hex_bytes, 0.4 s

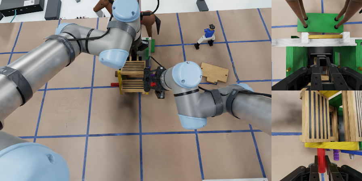R 51 709 342, -24 91 34, 2 -35 94, 18. L -43 642 477, 1 97 26, 100 0 -2, 15. Camera 791, -5 91 40, 100 5 0

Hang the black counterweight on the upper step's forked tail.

800800800800800800FFF7FA8038037F48147FD7C5
